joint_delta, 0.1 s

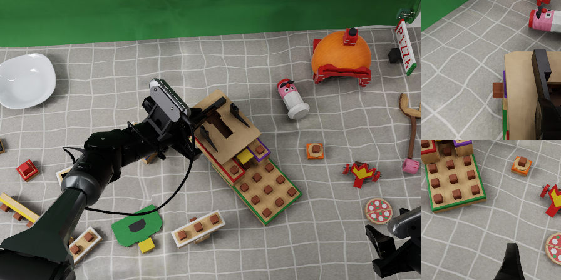R joints -6 49 -32 30 39 -43, 243 -249 169, 66 24 -71, 34 -94 0, 57. L joints -16 120 -78 -92 32 115, 488 36 90, 51 -70 -50, -81 -58 -1, 10. Camera 94 41 929, 38 -3 -92, -7 -100 0

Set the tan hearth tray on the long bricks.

R500500500500500500501 L502508507476507529490
